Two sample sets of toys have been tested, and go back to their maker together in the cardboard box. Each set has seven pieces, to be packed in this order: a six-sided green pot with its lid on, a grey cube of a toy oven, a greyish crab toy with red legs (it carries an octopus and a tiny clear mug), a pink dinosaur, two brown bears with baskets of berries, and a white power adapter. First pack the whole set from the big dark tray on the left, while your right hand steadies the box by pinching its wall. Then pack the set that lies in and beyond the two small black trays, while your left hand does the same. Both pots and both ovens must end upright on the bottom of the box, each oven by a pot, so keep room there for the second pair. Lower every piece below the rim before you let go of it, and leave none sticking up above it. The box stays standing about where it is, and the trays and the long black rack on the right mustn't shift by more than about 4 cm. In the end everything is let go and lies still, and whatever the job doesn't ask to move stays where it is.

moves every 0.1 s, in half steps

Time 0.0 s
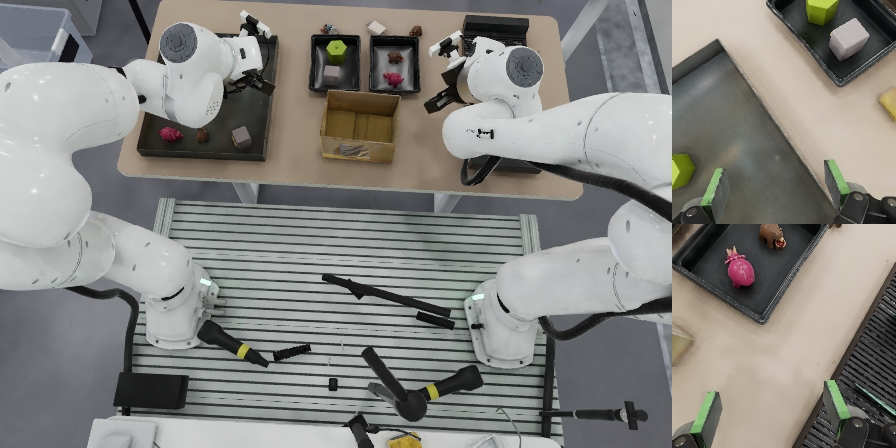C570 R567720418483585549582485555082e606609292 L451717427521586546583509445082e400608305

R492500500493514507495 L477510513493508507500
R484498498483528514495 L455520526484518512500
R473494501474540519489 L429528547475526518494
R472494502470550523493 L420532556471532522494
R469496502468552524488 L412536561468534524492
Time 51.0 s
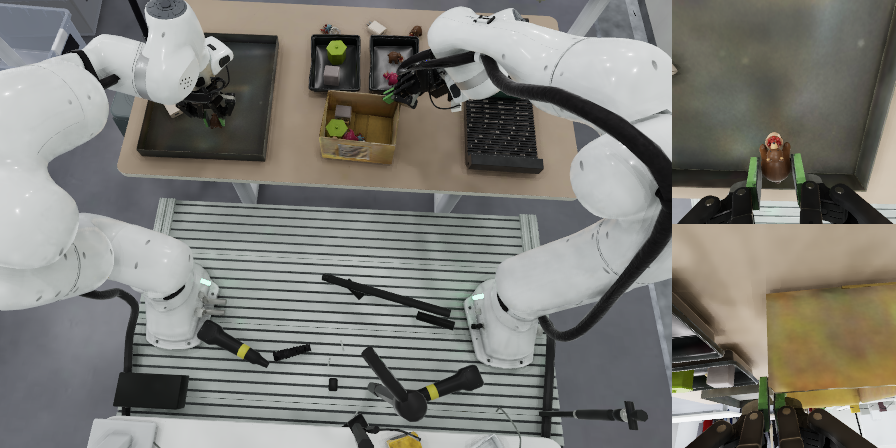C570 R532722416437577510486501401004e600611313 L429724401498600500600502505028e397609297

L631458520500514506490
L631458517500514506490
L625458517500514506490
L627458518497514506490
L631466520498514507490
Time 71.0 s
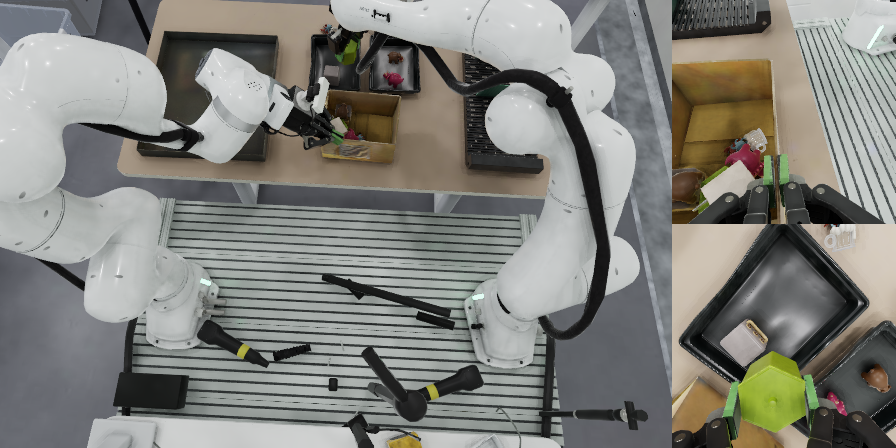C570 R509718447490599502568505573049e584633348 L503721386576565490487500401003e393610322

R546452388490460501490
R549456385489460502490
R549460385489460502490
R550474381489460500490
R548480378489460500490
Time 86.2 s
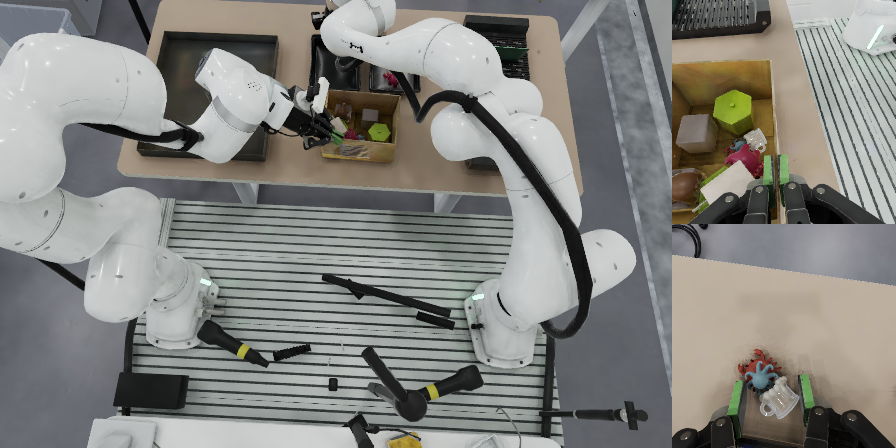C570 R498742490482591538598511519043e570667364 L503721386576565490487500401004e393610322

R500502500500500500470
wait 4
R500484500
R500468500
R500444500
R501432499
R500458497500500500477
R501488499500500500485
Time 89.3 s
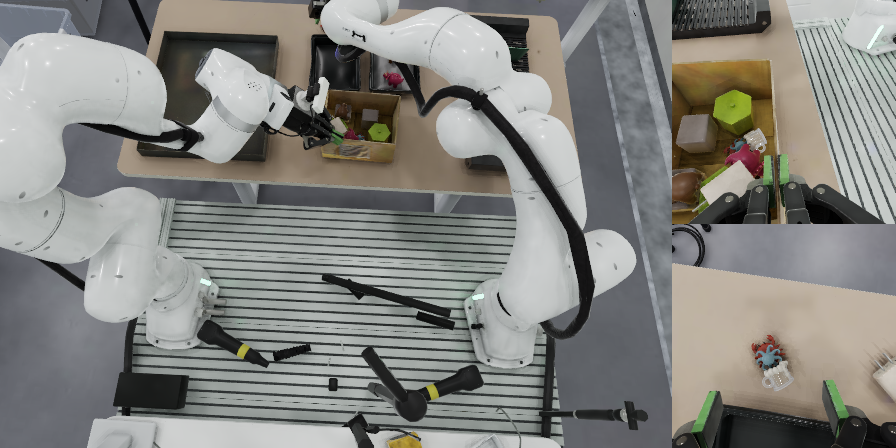C570 R498731489482591538598511519081e571662363 L503721386576565490487500401004e393610322

hold
R496516507509500495489
R491532514520500489489
R487546518524502488490
R490544515523500489500
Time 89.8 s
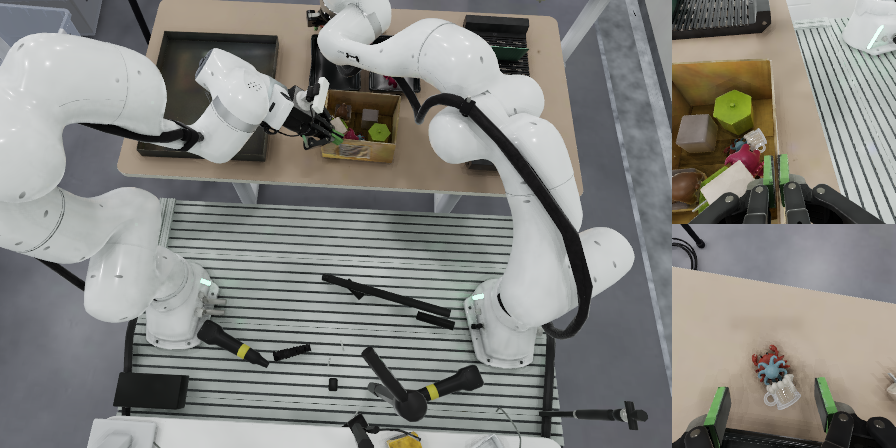C570 R496738491487586549598503520069e568663362 L503721386576565490487500401004e393610322

R501528513513500493500
R500522506
R500510503500500500460
R500502503500500500460
R500498503500500500460
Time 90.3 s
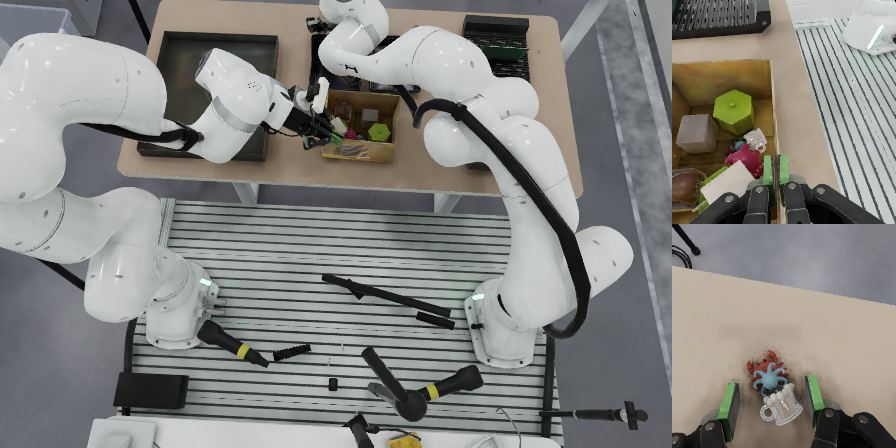C570 R496742492489585552598500520050e567665362 L503721386576565490487500401004e393610322

R501498501500500500460
R500500500500500500468
R500500500500500500476
R500500500500500500476
R500500500500500500476
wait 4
R500484500
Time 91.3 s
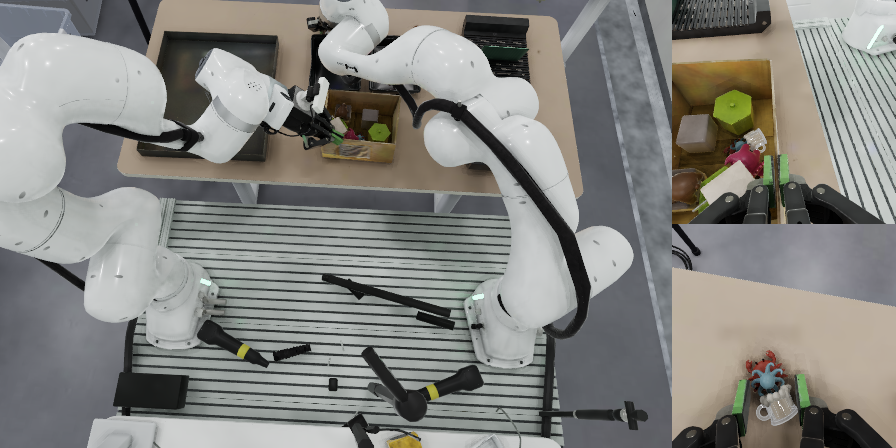C570 R496742492489585552598501520038e567665362 L503721386576565490487500401004e393610322

R500466500
R500446500
R500440497
R499466499
R500492500
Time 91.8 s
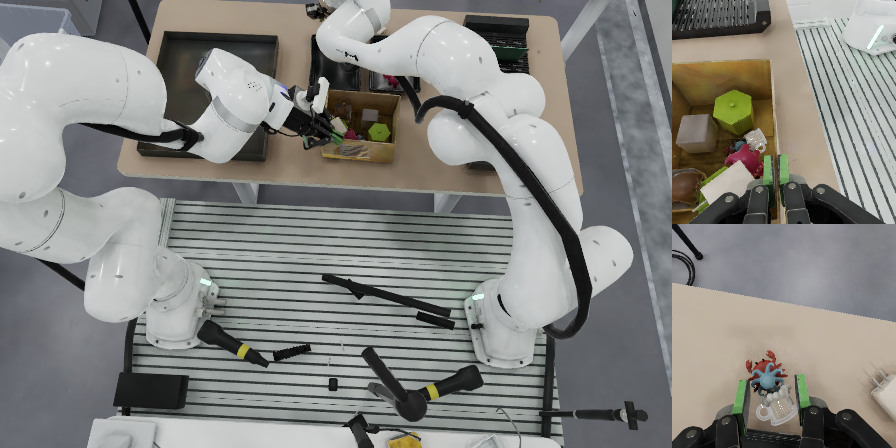C570 R496731492489585552598500520038e567661360 L503721386576565490487500401004e393610322

R500506500
hold
R500496500
hold
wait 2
R512486469499514501490
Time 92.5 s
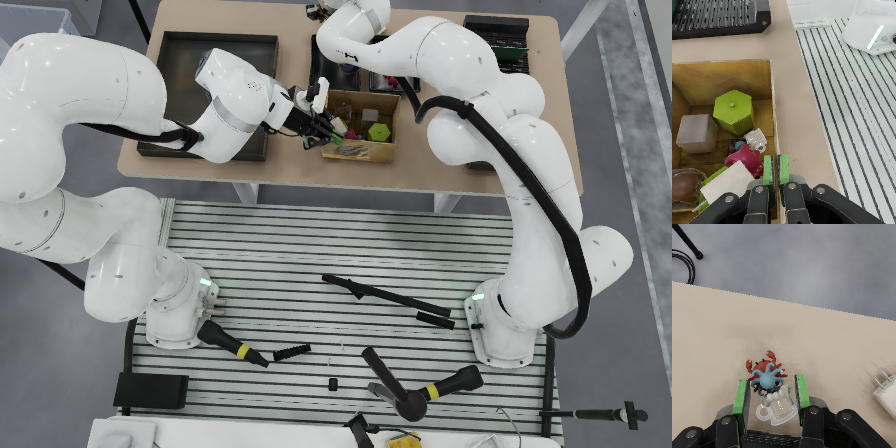C570 R496731492489585552598501518038e568659359 L503721386576565490487500401004e393610322

R526474440497528503490
R540456399494540503490
R547454381493548507490
R555454374493550507490
R553454376494550505490
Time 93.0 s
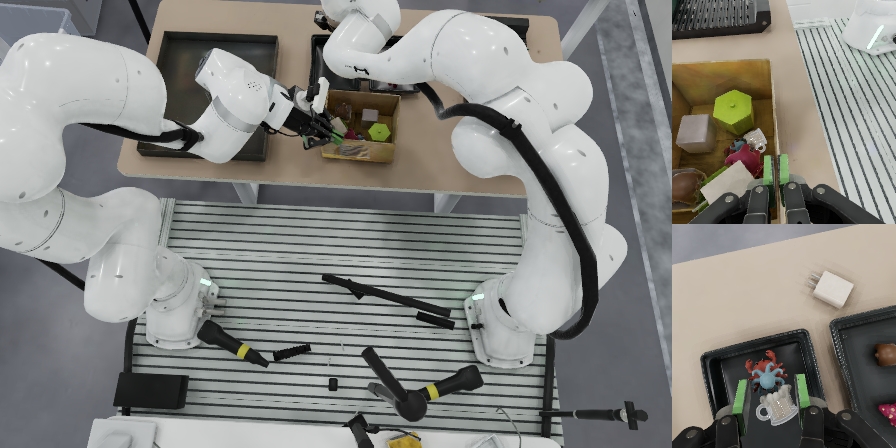C570 R507720464504588547597507478038e571633341 L503721386576565490487500401004e393610322

R552454377491552505490
R550454378493552507490
R553462379494550508490
R555470374496550507490
R553486370497552508490
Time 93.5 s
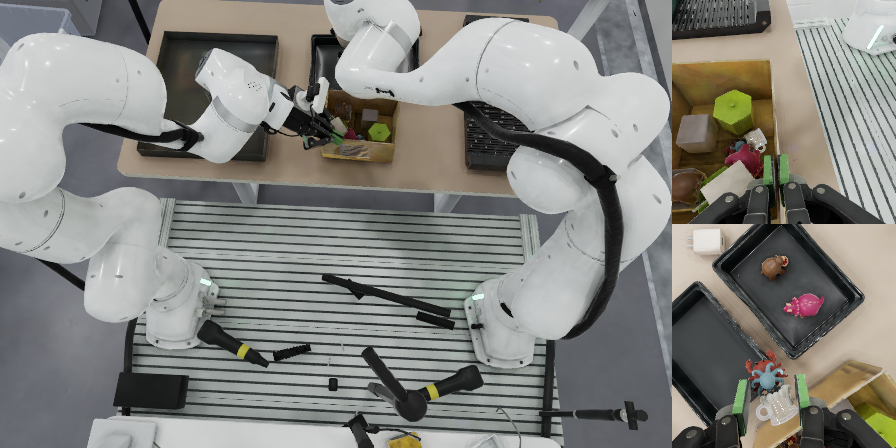C570 R520710431518592535574511434038e582617321 L503721386576565490487500401004e393610322

R552494371498552510490
R547508390500544508490
R540512408500538508490
R520540448501522504490
R511566473500508500490
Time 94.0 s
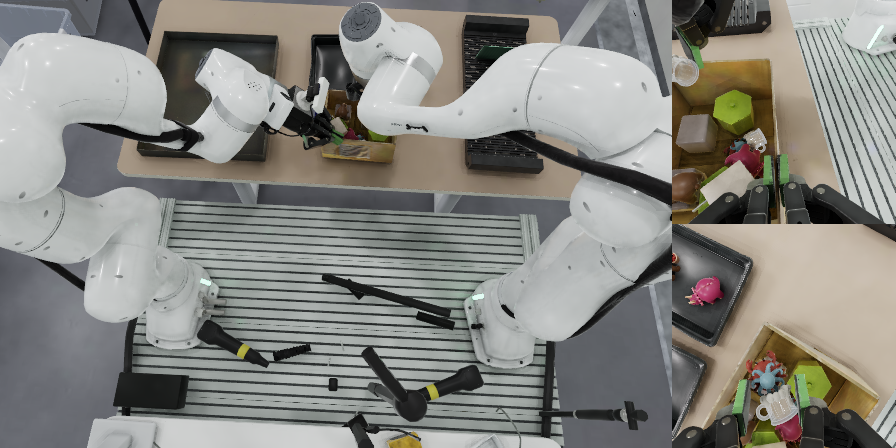C570 R530715407523593528548514414038e594611309 L503721386576565490487500401004e393610322

R501572499
R498558504
R498534507
R500530503
R498516504501500501514
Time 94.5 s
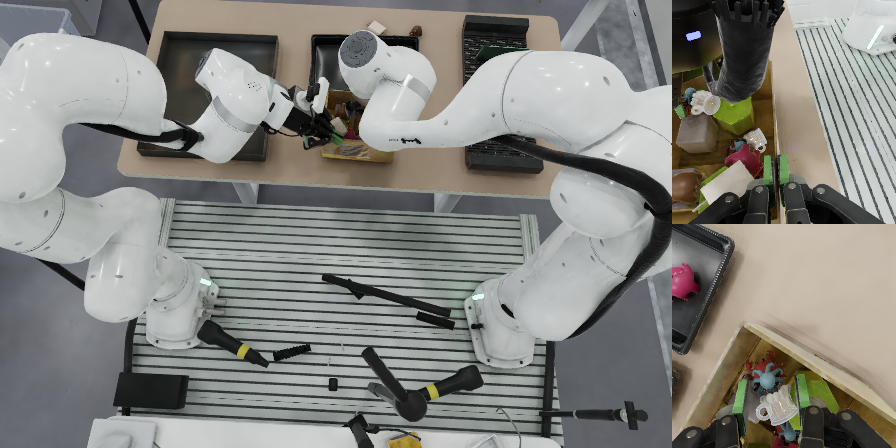C570 R530728406523593527548514413037e590612313 L503721386576565490487500401004e393610322

R498504504501500501508
R500496503501500501508
R501498501
hold
hold
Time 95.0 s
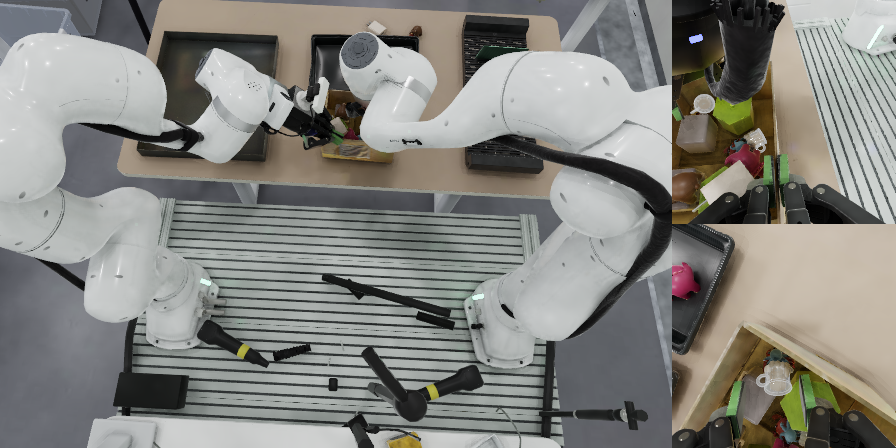C570 R530728407522593528548514413045e590612312 L503721386576565490487500401004e393610322

hold
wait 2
R500468503
R500436503
R503422506499496499500
R504436507496494498500
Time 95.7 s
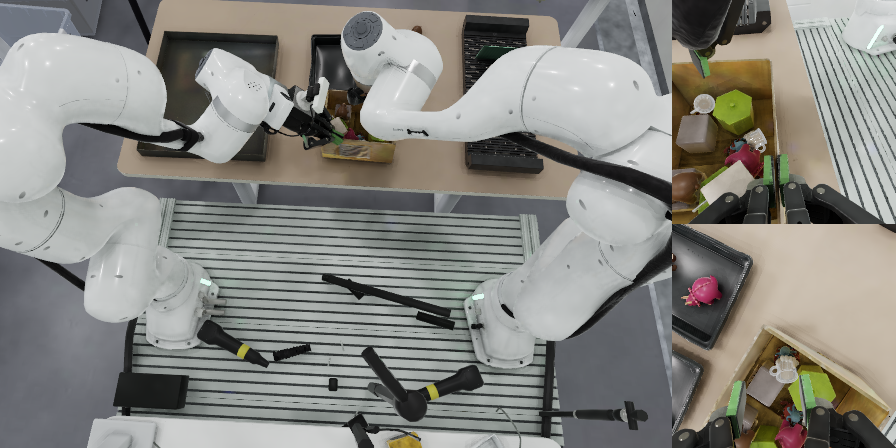C570 R530717408522593529549515414045e594611310 L503721386576565490487500401004e393610322

R505470526491474503510
R507486537489454505510
R515502549487444507512
R517508550487438507505
R513518551484438504500
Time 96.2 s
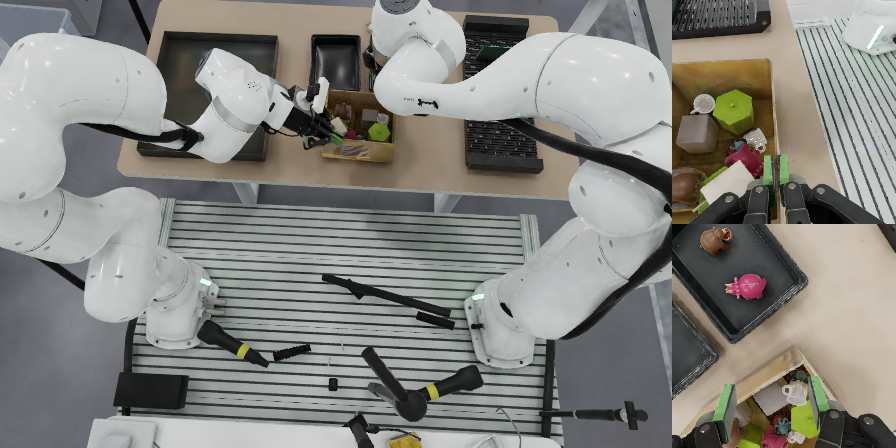C570 R534713419506596526583510445060e596611312 L503721386576565490487500401004e393610322

R513526551484438498500
R507534548485438495500
R506536547486438497500
R511538547486438497500
R508538547486438497500
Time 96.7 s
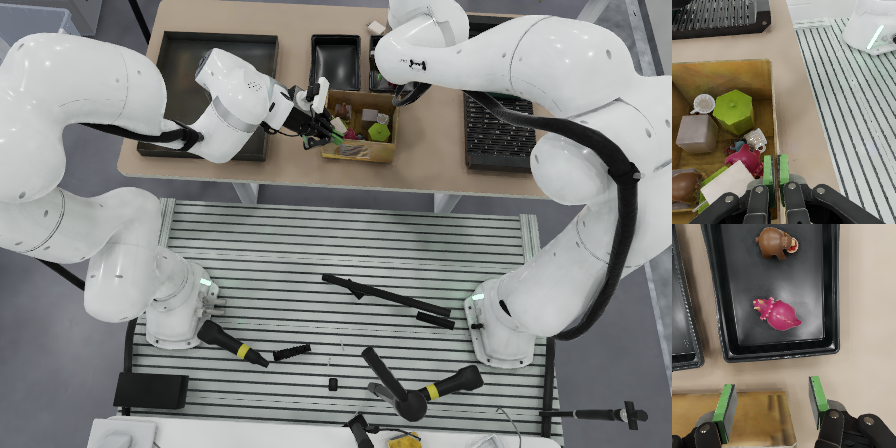C570 R538723432499599515600501501060e589616323 L503721386576565490487500401004e393610322

R507538545485438495500
R507538545485438495500
R507534543486442497500
R506530541487446498500
R502522528490460498500
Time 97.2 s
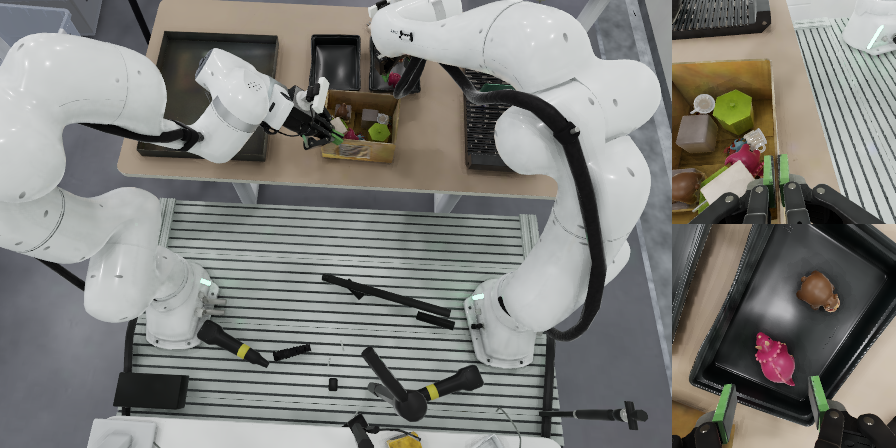C570 R541731443499600504587499550060e583624336 L503721386576565490487500401004e393610322

R501516518493474498500
R497506506497488500500
hold
hold
R496498498
R496498498
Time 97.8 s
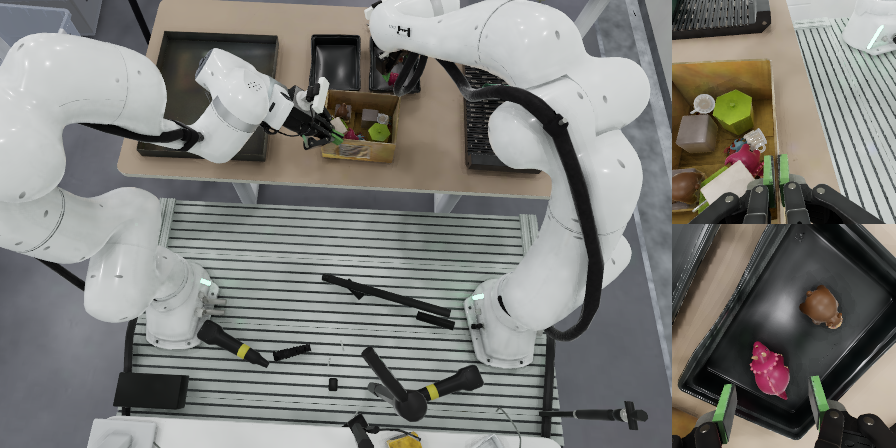C570 R542734445499600501581500559060e582626339 L503721386576565490487500401004e393610322

hold
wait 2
R499518499
R497538497497498500500
R497542500
R498532504
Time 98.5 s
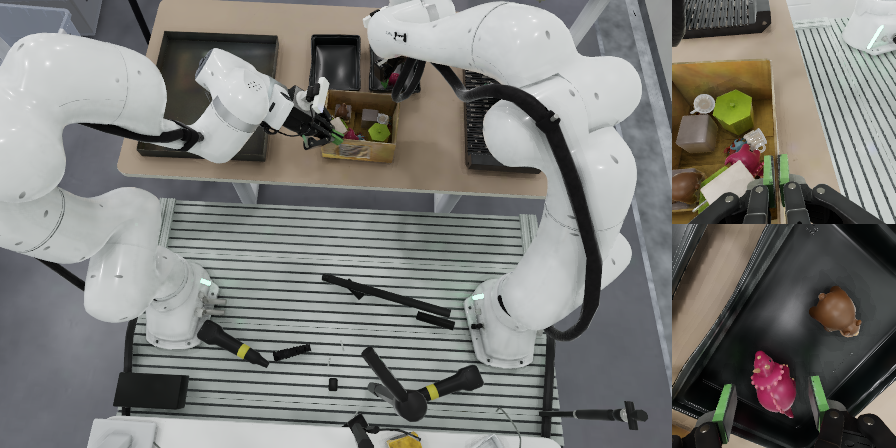C570 R541740445499600499580501559060e581628341 L503721386576565490487500401004e393610322

R498508504501500501460
R499502501500500500460
R500502500500500500460
R500502500500500500466
R500502500501500499475
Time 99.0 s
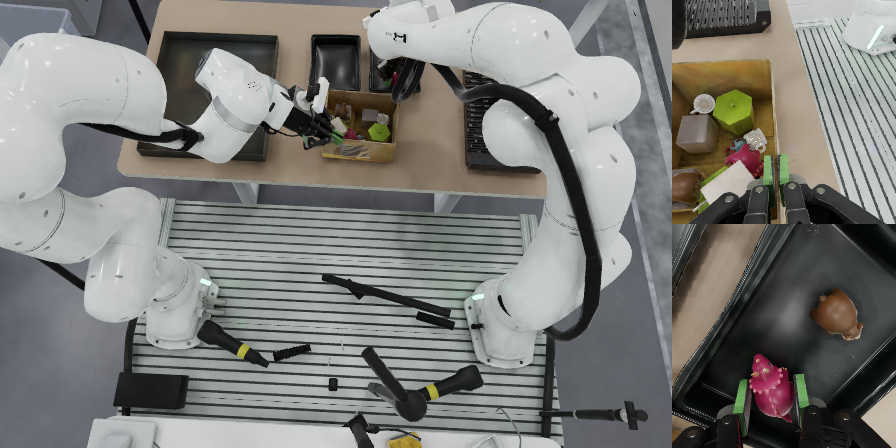C570 R541740445499600499580501559036e581628342 L503721386576565490487500401004e393610322

R500502500501500499477
R500502500501500499477
R500502500500500500477
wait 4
R500484500
R500466500
R500442500
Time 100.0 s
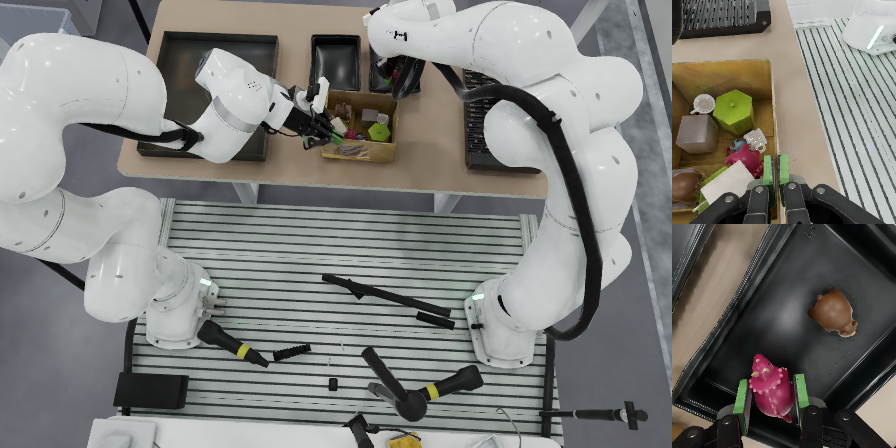C570 R541738445499600500580501559036e581628341 L503721386576565490487500401004e393610322

R501432499
R503460500
R501488501
R501504501
hold
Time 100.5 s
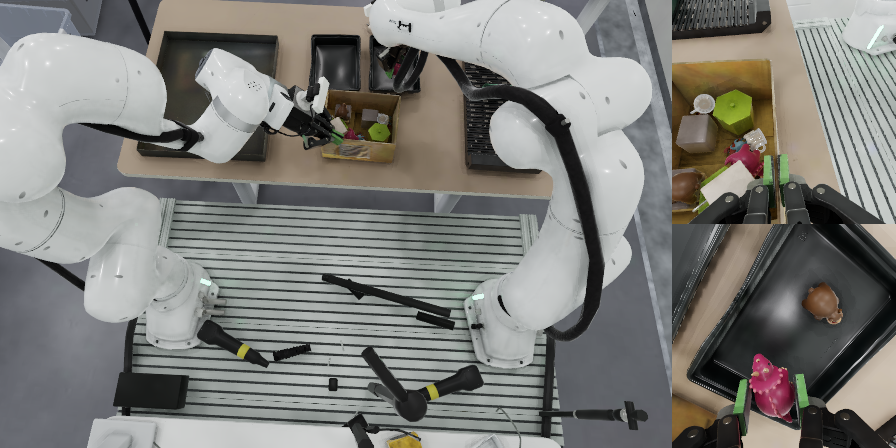C570 R541731445499600499580501559036e582626339 L503721386576565490487500401004e393610322

R499492501
R499492501
R500496500
hold
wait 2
R489476480499494499490
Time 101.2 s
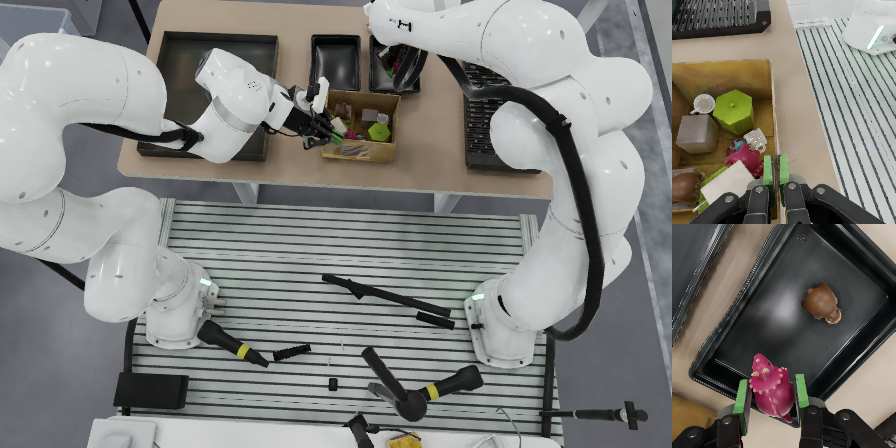C570 R541730444500600499580501560036e583625338 L503721386576565490487500401004e393610322

R479454460496488496490
R464426430493482496490
R459418418492480494490
R452434405490478493490
R447452396490476493490
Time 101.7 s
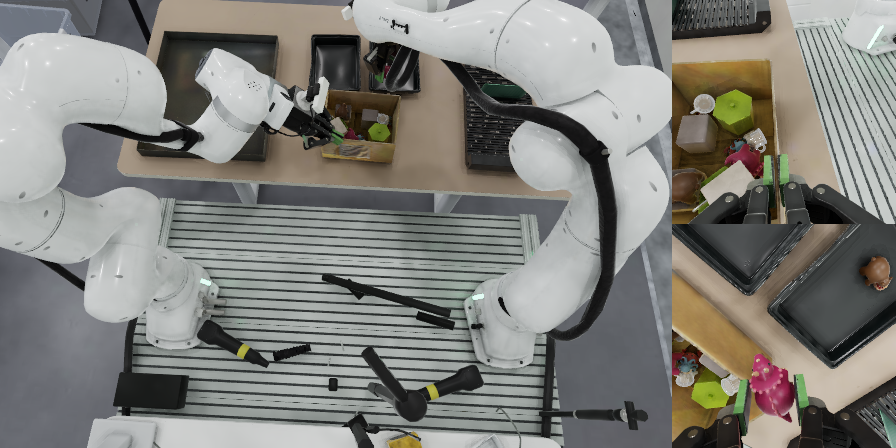C570 R530712424506600493568502573036e585619328 L503721386576565490487500401004e393610322

R442482392490476493490
R445496392493478493490
R457514414495484494490
R467524432496486496490
R487552468497492497490
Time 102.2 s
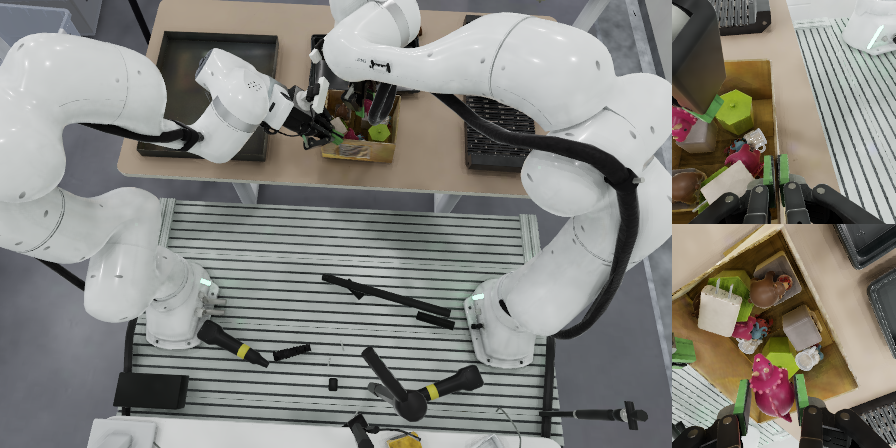C570 R518714401513598488555503584036e584616321 L503721386576565490487500401004e393610322

R492572488
R499572501
R497552503
R497530500
R499528499
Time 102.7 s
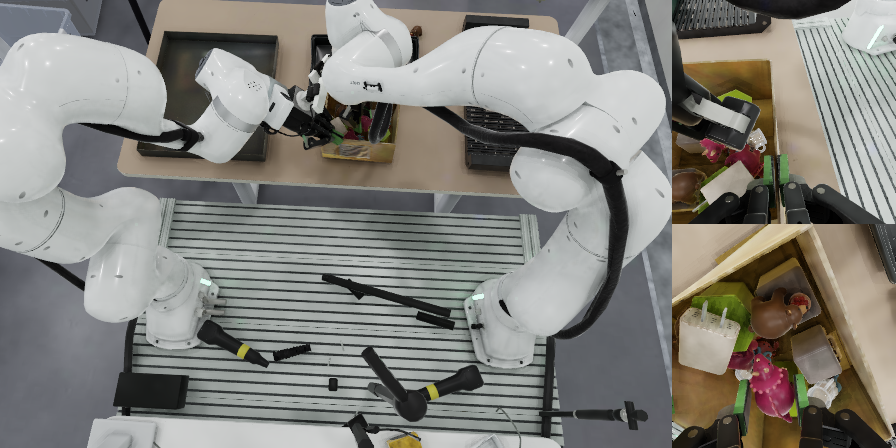C570 R518728401513598488554503584036e581618323 L503721386576565490487500401004e393610322

R499518501500500500514
R499504501501500501508
R500500500500500500508
hold
hold
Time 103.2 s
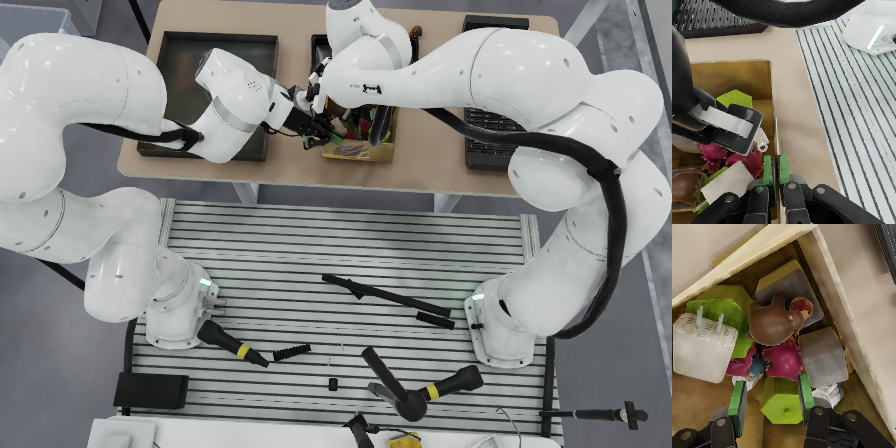C570 R518729401513598489554502584043e581618323 L503721386576565490487500401004e393610322

hold
hold
hold
R499468501
R499434501
R504416507499504501500
